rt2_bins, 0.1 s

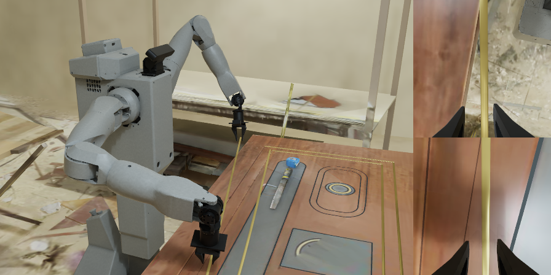R 575 -555 37, -12 20 -97, 97 22 -7, 27. L 320 513 38, 17 -28 -95, -97 -23 -11, 28. Base. Camera 1018 -1637 869, -36 87 -34, 92 38 0

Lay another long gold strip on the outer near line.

0 128 128 127 128 128 129 177 128 129 127 128 129 128 177 128 128 128
